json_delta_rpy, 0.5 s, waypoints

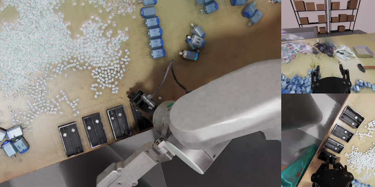R 203 -87 27, 0 0 -100, 87 49 -1, 12. L 570 232 254, 96 -13 -26, -14 -99 -1, 70. Camera 346 94 694, -16 -26 -95, -27 -91 30

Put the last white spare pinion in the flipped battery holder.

{"right": {"position": {"x": 5.9, "y": -47.7, "z": 1.7}, "rotation": {"roll": 0.0, "pitch": 0.0, "yaw": -0.4}, "grip": 0.18}}
